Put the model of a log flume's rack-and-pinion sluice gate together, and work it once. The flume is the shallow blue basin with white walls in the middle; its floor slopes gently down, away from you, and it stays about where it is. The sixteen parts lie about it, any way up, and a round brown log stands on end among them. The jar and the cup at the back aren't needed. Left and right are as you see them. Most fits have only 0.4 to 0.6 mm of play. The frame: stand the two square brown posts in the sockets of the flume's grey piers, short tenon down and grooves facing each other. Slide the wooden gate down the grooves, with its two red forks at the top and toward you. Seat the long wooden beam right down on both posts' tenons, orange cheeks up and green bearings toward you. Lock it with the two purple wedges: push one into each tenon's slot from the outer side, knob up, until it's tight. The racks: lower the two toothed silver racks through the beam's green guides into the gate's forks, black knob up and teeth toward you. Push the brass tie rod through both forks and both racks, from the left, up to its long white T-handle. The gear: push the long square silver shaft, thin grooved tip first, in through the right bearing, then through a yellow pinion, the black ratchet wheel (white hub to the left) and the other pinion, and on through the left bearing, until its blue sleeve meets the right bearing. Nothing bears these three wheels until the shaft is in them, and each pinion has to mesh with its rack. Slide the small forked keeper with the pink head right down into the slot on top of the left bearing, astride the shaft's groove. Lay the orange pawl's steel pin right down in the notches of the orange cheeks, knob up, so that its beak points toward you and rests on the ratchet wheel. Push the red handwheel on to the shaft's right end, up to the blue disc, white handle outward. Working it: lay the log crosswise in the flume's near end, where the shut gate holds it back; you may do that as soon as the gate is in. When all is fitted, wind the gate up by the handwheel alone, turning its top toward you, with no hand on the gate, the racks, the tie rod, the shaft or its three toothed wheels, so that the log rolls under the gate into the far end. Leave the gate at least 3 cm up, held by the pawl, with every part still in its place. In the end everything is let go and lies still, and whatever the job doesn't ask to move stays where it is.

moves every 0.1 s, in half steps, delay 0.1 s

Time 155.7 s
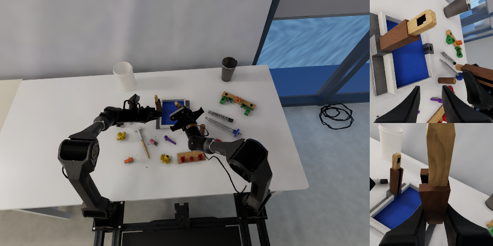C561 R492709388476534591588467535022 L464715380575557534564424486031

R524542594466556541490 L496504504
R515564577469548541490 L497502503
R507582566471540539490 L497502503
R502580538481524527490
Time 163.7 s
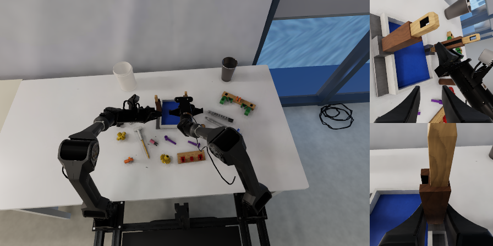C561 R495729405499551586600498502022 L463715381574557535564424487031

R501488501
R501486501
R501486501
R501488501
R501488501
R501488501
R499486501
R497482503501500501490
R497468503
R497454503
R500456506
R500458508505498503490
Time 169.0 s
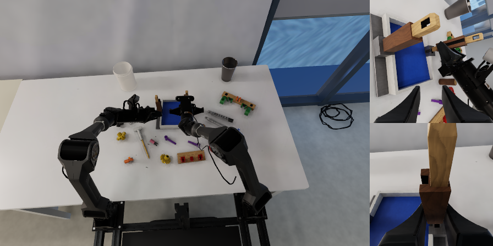C561 R496727406498551586600500502022 L463715381574557535564424487031

R500520500
R500520500
R500518500
R500516500
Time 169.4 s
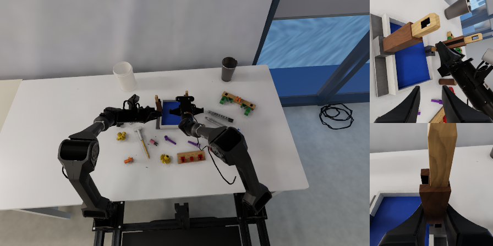C561 R496728406497550587600501503022 L463715381574557535564424487031

R500516500
R500516500
R501516499
R501514499
R501514499
R501514499
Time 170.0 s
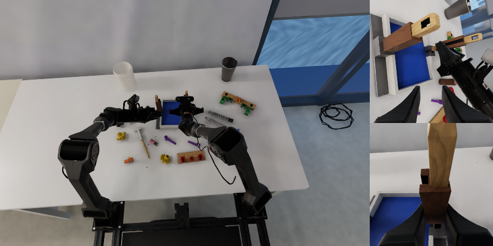C561 R496728406498549587600500503022 L463715381574557535564424487031

R500512497
R500512497
R500512497
R500510497
R500510497
R500510497
R500508497
R500508497
R500508497
R500508497
R500508497
R500508497
R500508497
R500508497
R500492500500500500490
R500474503501500501490
R499472499
R497472497
R498472494500502503490
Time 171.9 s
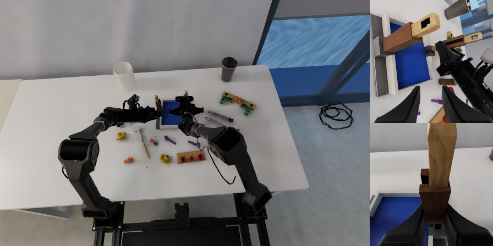C561 R496728406498550587600499503022 L463715381574557535564424487031

R498470491
R498474491500502503490
R496480493
R495482494
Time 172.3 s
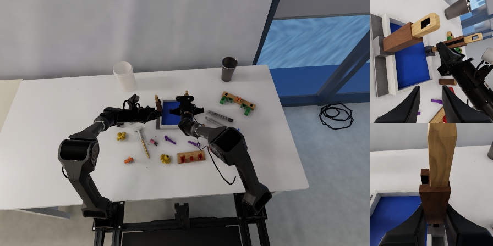C561 R496728406499551586600499501022 L463715381574557535564424487031

R496484496
R496484496
R496484496
R496484496
R496484496
R496484496
R497484497
R497486497
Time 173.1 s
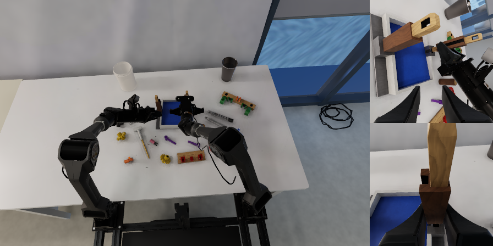C561 R496728405500551586600499501022 L463715381574557535564424487031

R497486497
R497486500
R500484503
R501486504
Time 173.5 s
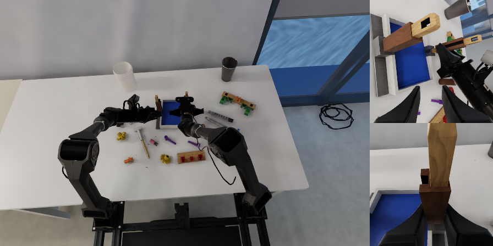C561 R496728404499551586600499502022 L463715381574557535564424487031

R500486503
R498488504
R498490504
R498492504
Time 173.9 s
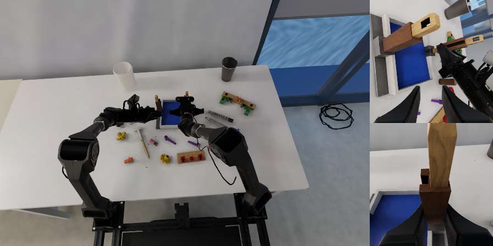C561 R496727404499551586600499501022 L463715381574557535564424487031

R498494504
R498494504
R498496504
R499496501
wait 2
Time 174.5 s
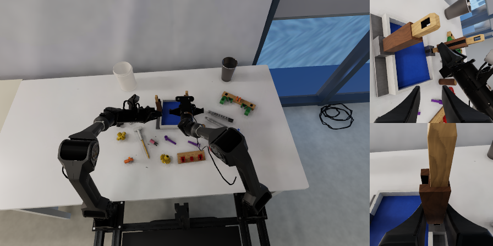C561 R496727405499551586600500501022 L463715381574557535564424487031

R500504500
R500508500
R500510500
R501514501
R501520501
R503526500
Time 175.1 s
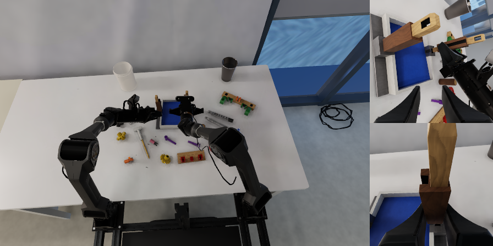C561 R496727405499550586600501501022 L463715381574557535564424487031

R503526500
R503522500
R503518497
R503516497
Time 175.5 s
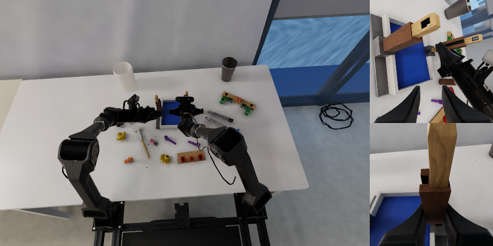C561 R496728405498550587600502501022 L463715381574557535564424487031

R503516497
R504516499
R504516499
R503514497
R502514496
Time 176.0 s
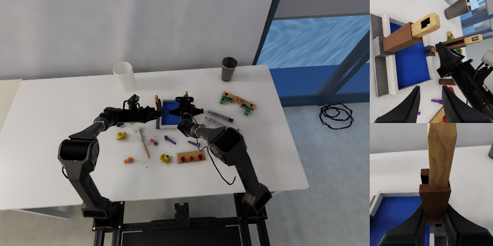C561 R496728405499549587600500501022 L463715381574557535564424487031

R502514496
R502512496
R502512496
R500512497
R500510497
R500510497
R500510497
R500510497
R500508497
R500508497
R500508497
R500508497
R500506497
R500506497
R501506499
R500506497
R500506497
R501506499
R501504499
R501504499
R501504499
R501504499
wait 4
R500490500
R499476501501500501490
R497474500
R500474500500500503490
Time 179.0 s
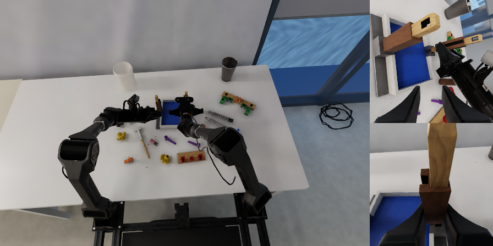C561 R495728405499549587600499502022 L463715381574557535564424487031

R500472500499502501490
R497466503
R497468503
R499474501501500501490
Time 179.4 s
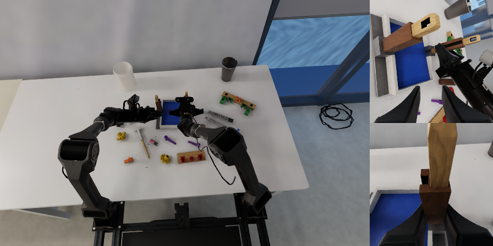C561 R496729405500552585600498501022 L463715381574557535564424487031

R499476501
R499480501
R500480503
R500478503
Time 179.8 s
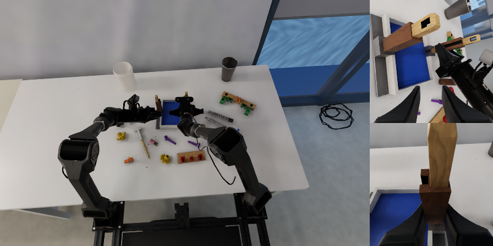C561 R496729405500552585600498501022 L463715381574557535564424487031

R499478501
R499478501
R499478501
R499478501
R499480501
R499482501
R499480501
R499482501
R500482503
R501482501
R501482501
R499482501
R500482503
R501482501
R501482501
R500490503
R500500503501500501490
R503498503
R503498503
R500498503503500500490
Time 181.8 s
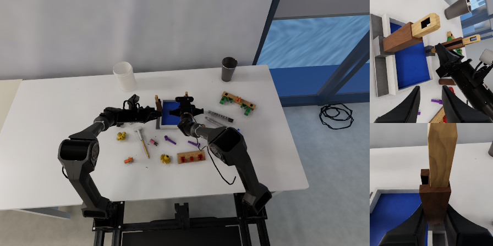C561 R496729405500553585600499501022 L463715381574557535564424487031

hold
R501498501
R501498501504500499490
R501496501
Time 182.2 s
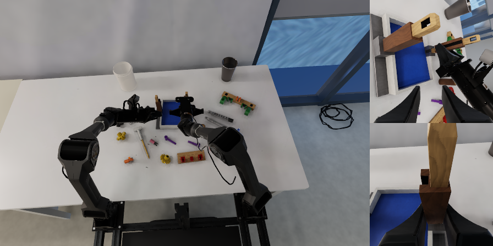C561 R496729405499552585600499501022 L463715381574557535564424487031

R501494501
R503496500503502500490
R501498499
R501498499
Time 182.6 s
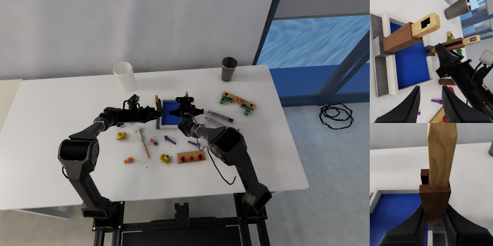C561 R496729405499552586600500501022 L463715381574557535564424487031

R501500499
R500500500
R499500501
R500502503
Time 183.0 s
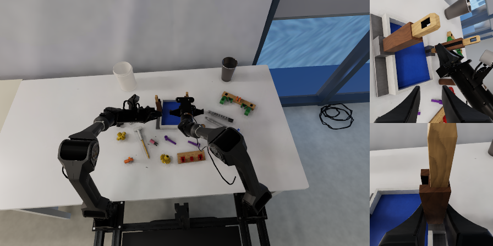C561 R496729405499551586600500501022 L463715381574557535564424487031

R500502506
R501504504
R502506506
R501504504
R503502503
R500500503
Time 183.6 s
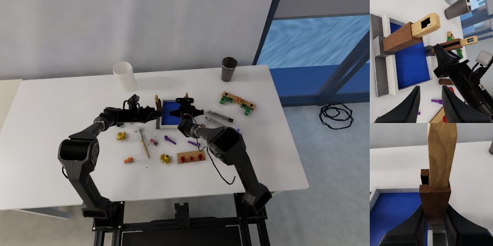C561 R496731405499552586600500501022 L463715381574557535564424487031

R501502501
R500506503
R500510503
R500510503
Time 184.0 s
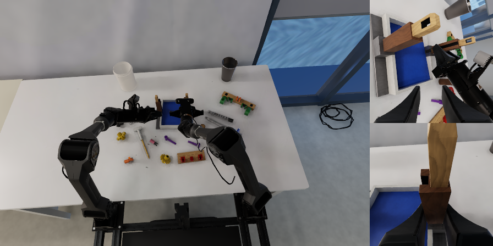C561 R496732405499552586600500501022 L463715381574557535564424487031

R500510503
R500510500
R500510500500500500490
R500506500
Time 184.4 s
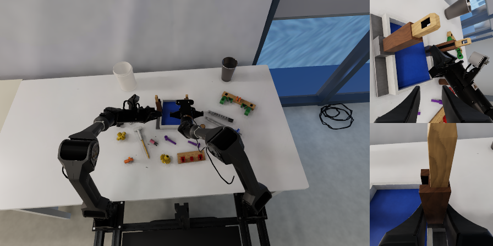C561 R496734405499552586600500501022 L463715381574557535564424487031

R500506500
R499504501
R499506501
R499504501
R499504501
R499504501
R499504501
R499504501
hold
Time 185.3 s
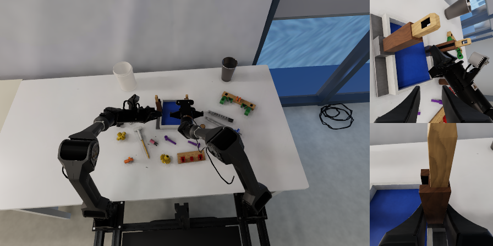C561 R496734405500551586600500501022 L463715381574557535564424487031

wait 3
R500504500500500500514
R499504501500500500510
R500504500500500500507
R497482505
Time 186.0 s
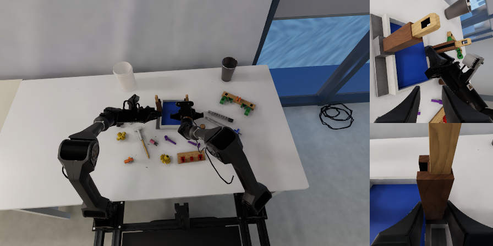C561 R496737404500553585600498501031 L463715381574557535564424487031

R497482505
R498484504
R497470487
R498456470
R498446459
R496434456505500503500
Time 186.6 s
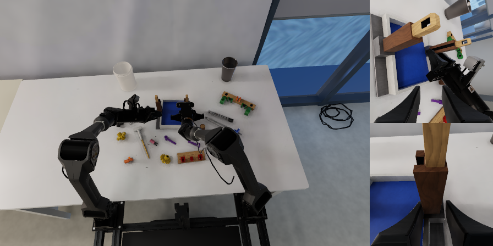C561 R497737401500554584600498501031 L463715381574557535564424487031

R507414459503496503500 L503472497
R521398460497492503500 L504446496499502499500
R529392485493480507500 L528418475490508501500
R535398509491468511500 L552396451486516502500
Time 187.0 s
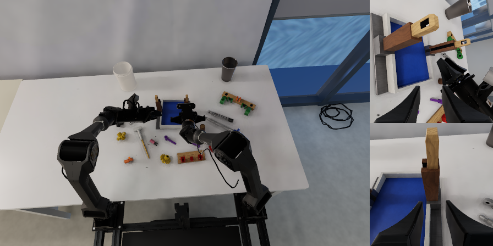C561 R498727393496557582600501505031 L463712380574558535564424489031

R531414523496466514500 L561408433481518509500
R526426523500466516500 L561426424478518511500
R516434518503468516500 L552442427478516514500
R518432511506464513500 L544458423478512520500
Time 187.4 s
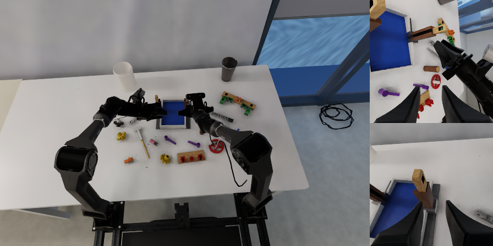C561 R504716396476561576597512521031 L473699370574564520567426492031

R521430505506462513500 L540470419477510526500
R520436501508468512500 L531478430482506524500
R526440490506466510500 L524488428484502527500
R534442481505464512500 L521496425487500533500
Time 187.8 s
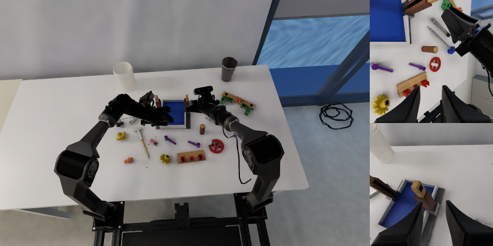C561 R507710397460559570591519537031 L479696360566574508575434498031

R528448480504470510500 L515498439491500526500
R536454465504466507500 L511504437493498531500
R544460450501462507500 L510508433497498535500
R537466457502468506500 L506506447497498530500
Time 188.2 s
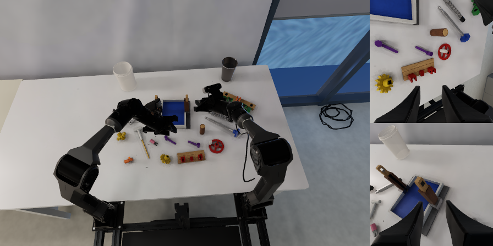C561 R512706393444557560582528550031 L482698348552585502585448501031

R536470450505468506500 L503508446502496530500
R540472440507466507500 L500510446508494533500
R533474444507468507500 L500506452510494529500
R530476449515470511500 L499510453514492531504
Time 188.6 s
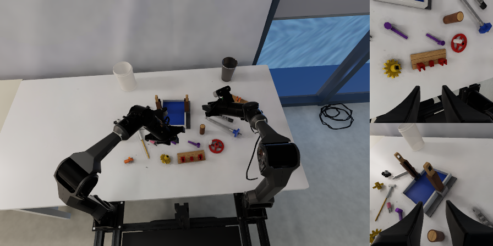C561 R520704383430554546569535564031 L484702337534594502594466502031

R528480453523472517500 L497514452519492534500
R523478463525478516500 L500518452528488537500
R515474478523486514500 L502520460533486535500
R506478492518494508500 L509524471539484529500
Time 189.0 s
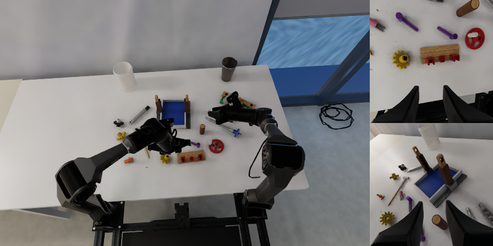C561 R523703377421546540558536573031 L484705329516598512599483502034

R503482500511498503500 L517528480543484524500
R501486504508500500500 L528546489543484518500
R501486504507500499500 L537564497540486515500
R501486504507500499500 L535560501533490510500
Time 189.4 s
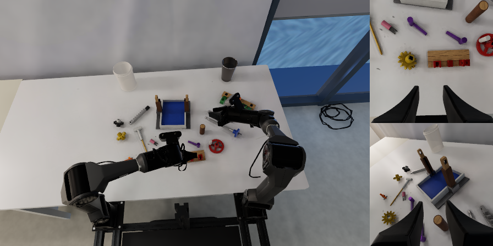C561 R524702376419542540556535576031 L487711325500594533600498508034

R501486504507500499500 L528556507527494506500
R501488504506500500500 L520548514520496501500
R501488504 L516542515516498500500
R501490504 L516536512513500499500
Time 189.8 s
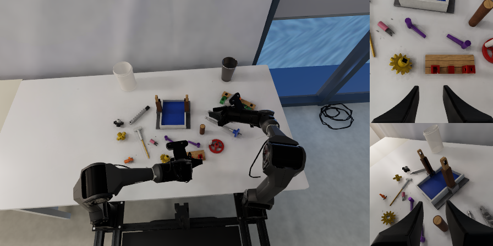C561 R524702376419542541556534576031 L490722325493589545599501512034

R501490501 L514530509510502499500
R500492500 L512524508508502500500
R500496500 L508518509506502500500
L506516510
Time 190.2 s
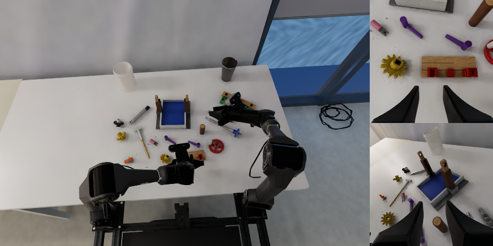C561 R524701376419541541556533576031 L492726326493587548599501512034

L505514509
L504516510
L502514511
L502510511
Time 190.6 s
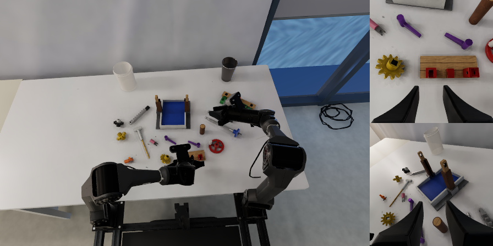C561 R524701376419541541556533576031 L492729327493587548599501511034

L502504509
L502500506
L501500504
L502500506
L502500506
